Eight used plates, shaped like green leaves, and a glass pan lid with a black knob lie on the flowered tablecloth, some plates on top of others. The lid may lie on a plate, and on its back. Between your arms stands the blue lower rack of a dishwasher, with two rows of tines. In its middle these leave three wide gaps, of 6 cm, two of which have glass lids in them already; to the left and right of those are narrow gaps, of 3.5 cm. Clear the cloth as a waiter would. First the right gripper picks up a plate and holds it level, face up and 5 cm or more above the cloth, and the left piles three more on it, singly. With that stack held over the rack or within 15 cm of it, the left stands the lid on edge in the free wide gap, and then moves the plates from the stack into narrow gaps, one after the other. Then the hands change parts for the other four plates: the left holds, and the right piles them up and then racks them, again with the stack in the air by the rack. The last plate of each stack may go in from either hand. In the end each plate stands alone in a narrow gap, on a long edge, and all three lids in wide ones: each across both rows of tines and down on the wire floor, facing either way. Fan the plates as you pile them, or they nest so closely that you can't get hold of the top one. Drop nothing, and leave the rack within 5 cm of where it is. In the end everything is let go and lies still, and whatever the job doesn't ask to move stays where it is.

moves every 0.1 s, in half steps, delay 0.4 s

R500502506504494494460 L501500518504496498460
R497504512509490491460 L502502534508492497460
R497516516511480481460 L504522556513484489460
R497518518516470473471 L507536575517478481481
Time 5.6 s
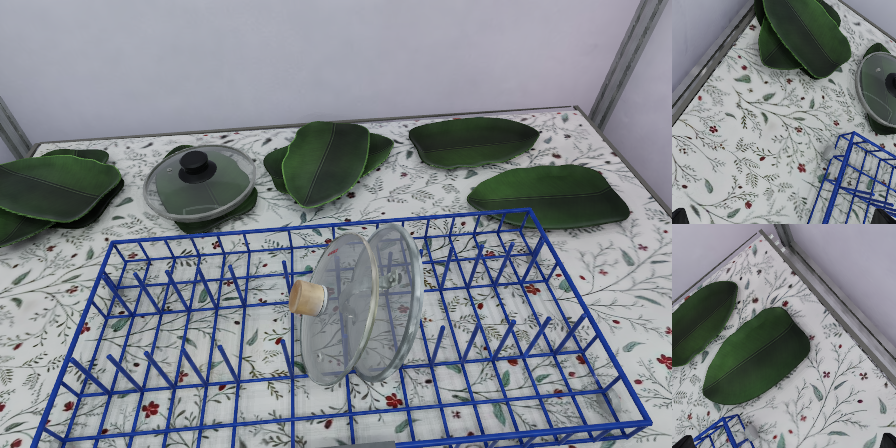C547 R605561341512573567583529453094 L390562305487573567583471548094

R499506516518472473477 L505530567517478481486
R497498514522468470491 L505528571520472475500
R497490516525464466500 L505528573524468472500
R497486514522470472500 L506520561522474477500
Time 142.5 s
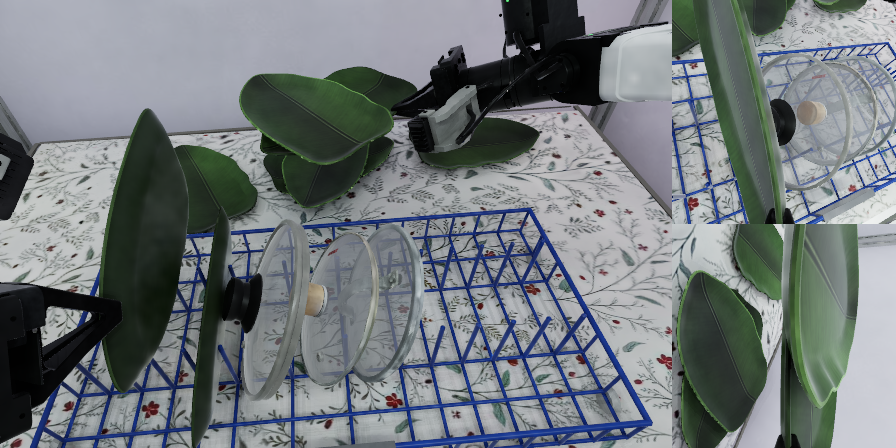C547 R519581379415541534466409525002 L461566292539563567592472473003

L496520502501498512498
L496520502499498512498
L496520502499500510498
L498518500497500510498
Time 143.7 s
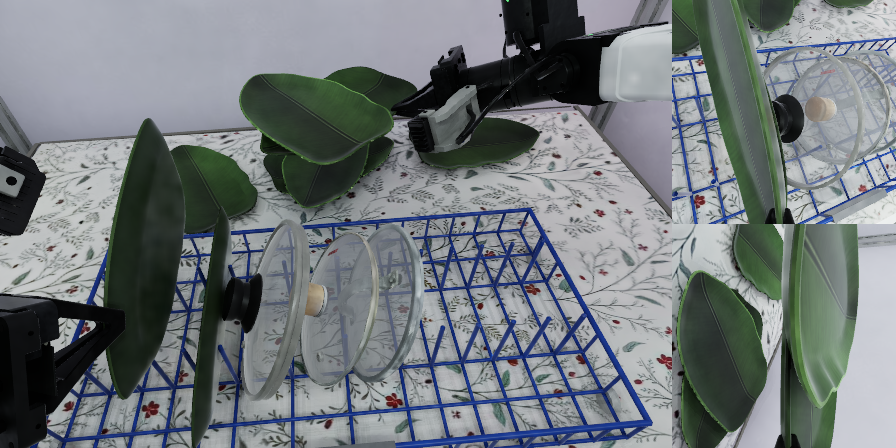C547 R519580379415541534466409525002 L461568292536564568593475474003

hold
L502506494500504496498
L503514492500506494498
L502534494503506492498
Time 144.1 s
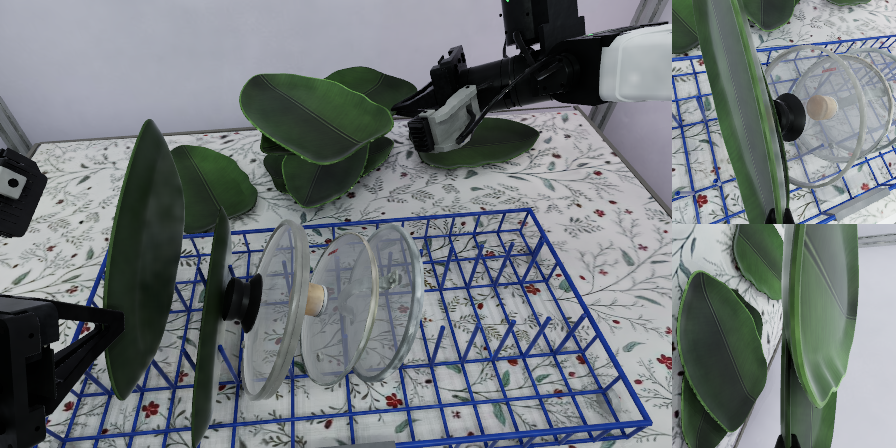C547 R519580379415541534466409525002 L460569292536565568593476474003

L506542500505504490498
L510552507505502488498
L511558509507500486498
L511562511507500486498
L511562511505500486498
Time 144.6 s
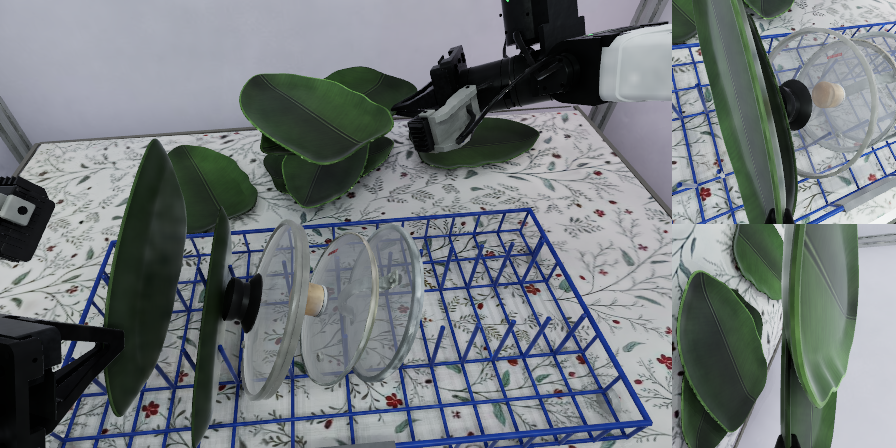C547 R519580379415541534466409525002 L459574290536566566593477472003

L515532511507500486498
L515518513507500486498
L513518511507498488498
L509530509505498492498
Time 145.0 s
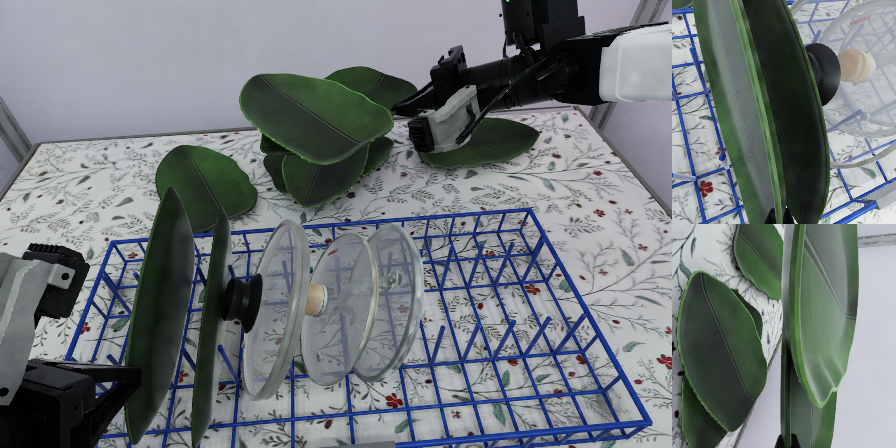C547 R519580379415541534466409525002 L457588289535567565593479471003

L504538506502498496498
L503522508
L498518504
L496516500
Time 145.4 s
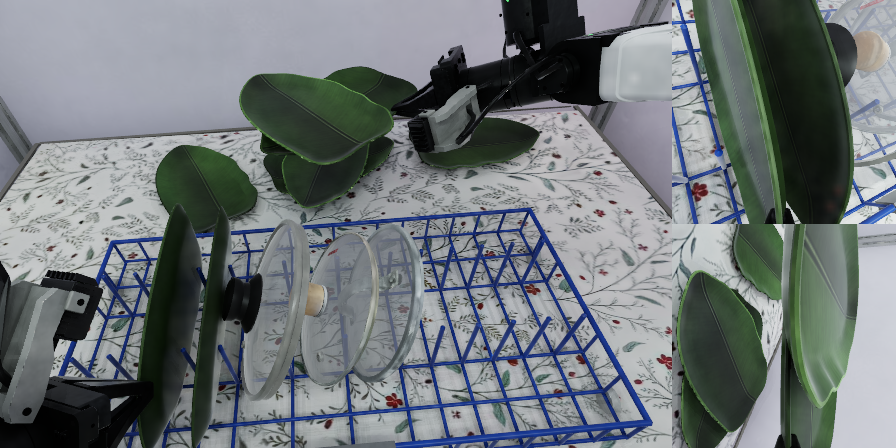C547 R519580379415541534466409525002 L457594289537566565593477471003

L496514498
L496514498
L496514498
L496512498496498504518
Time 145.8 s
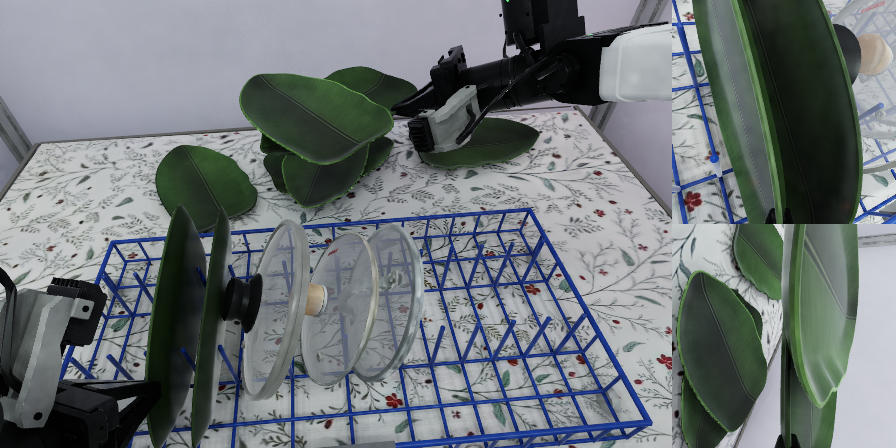C547 R519580379415541534466409525002 L458596290539563567592475470003

L496510498496498504518
L496508498496498504515
L496506498
L487496491496496506500
L477484484495494510500
L474464472495498510500
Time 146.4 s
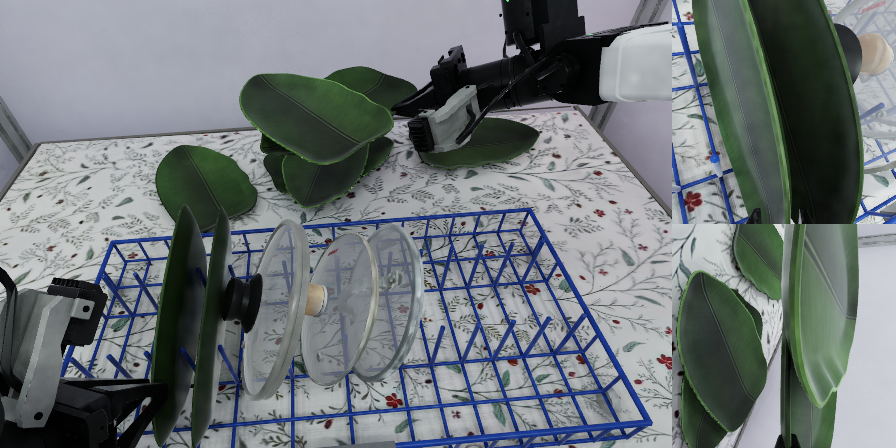C547 R519580379415541534466409525002 L458596290539563567592475470020

L476440466500500506500
L489414483506512506516
L498402504511522511516
L503412536521528520511
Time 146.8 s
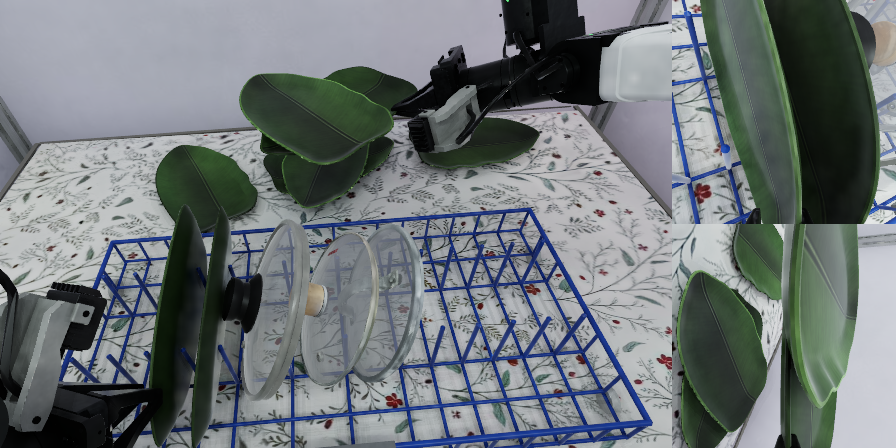C547 R519580379415541534466409525002 L455596289535566566593478472020

L512424555526536526500
L514446557530542532500
L520456558532546534500
L524454554534548531500
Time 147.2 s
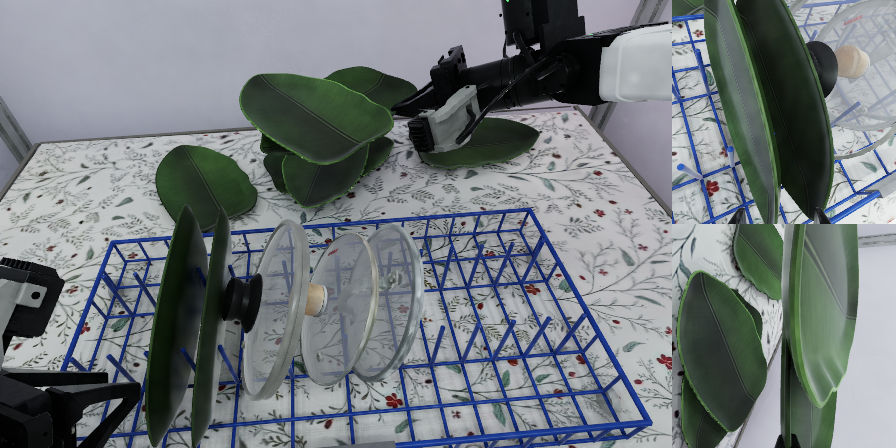C547 R519580379415541534466409525002 L455584288539563567592480466035

L526450552538550527500
L528448554538550525500
L530448554540548525500
L530448556540548525500
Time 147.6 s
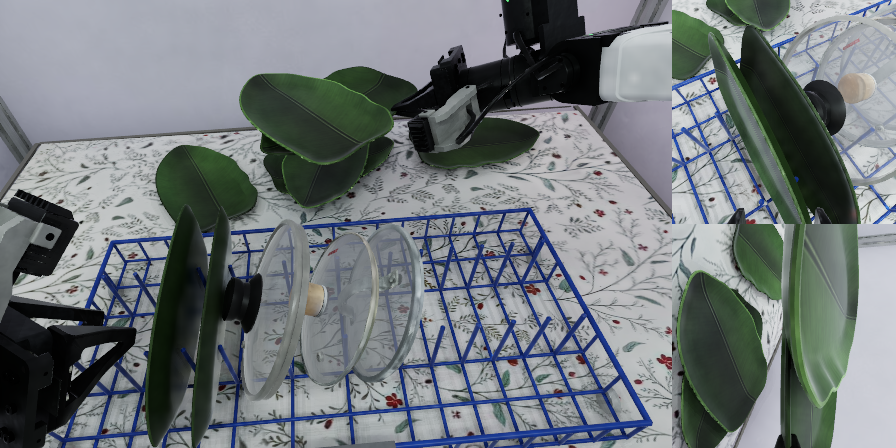C547 R519580379415541534466409525002 L454579299539561569586502450035

L532446554540548525500
L528446556542548525500
L528448556542548525500
L528450556542548523500
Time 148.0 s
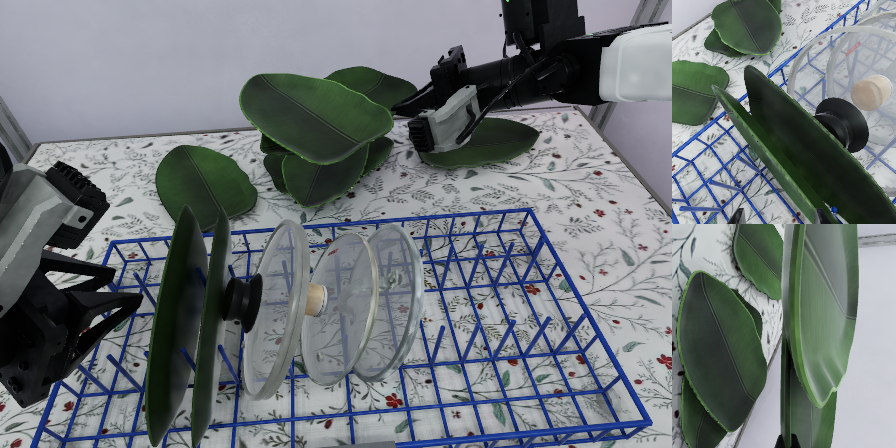C547 R519580379415541534466409525002 L454577306542558569576520438035

L528452556542548523500
L528450556544548523500
L526450556544548523500
L526450554544548523500
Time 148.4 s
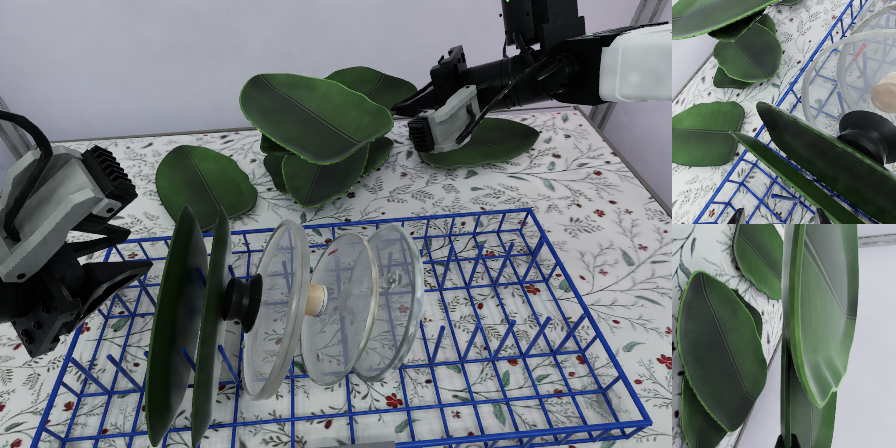C547 R519580379415541534466409525002 L454574314546555570558540429035

L524452554544546523500
L524456554544546523500
L524458554544546523500
L522460554546546525500
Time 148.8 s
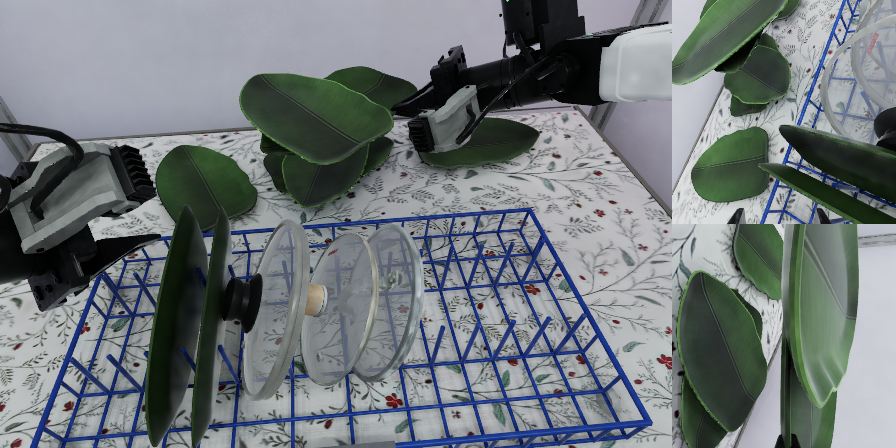C547 R519580379415541534466409525002 L455573323551552569538558428035

L522458554546546525500
L520462552546546525500
L520466550544546525500
L519472547542544525500
